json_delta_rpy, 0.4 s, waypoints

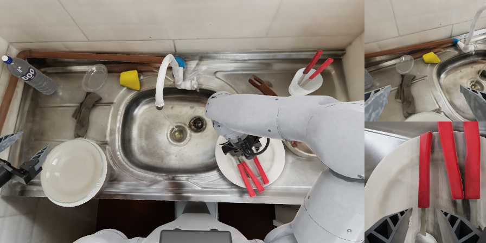R 254 -186 54, -31 -43 -85, -37 88 -31, 27. L 253 403 285, 76 -29 -58, -37 -93 -1, 83. Camera 157 1 837, 26 5 -97, 0 -100 -6

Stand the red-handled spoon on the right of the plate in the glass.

{"right": {"position": {"x": -7.7, "y": -11.0, "z": -19.3}, "rotation": {"roll": 0.5, "pitch": 0.0, "yaw": -0.5}}}
